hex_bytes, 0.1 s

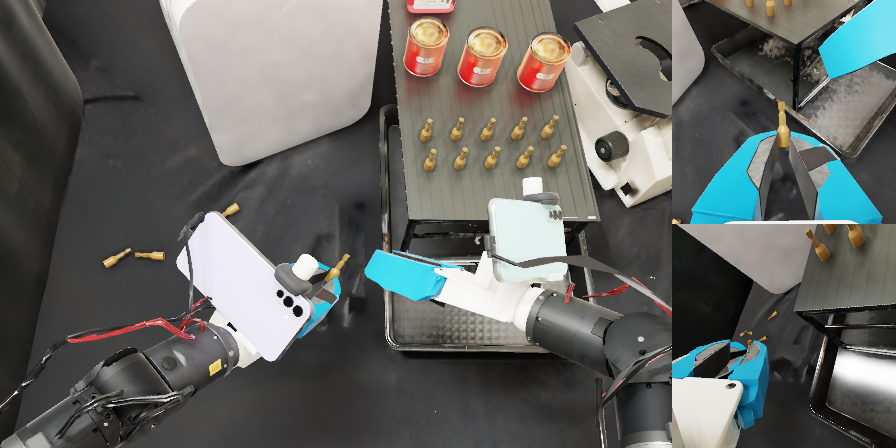R 73 682 246, -66 56 51, 72 67 19, 26. L 1 731 239, 55 64 54, 69 1 -72, 10. Camera 886, 1 92 40, 100 -2 0

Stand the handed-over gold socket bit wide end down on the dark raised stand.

7F07FA80F81B7EC822CE77FF8078107F6826825FFF
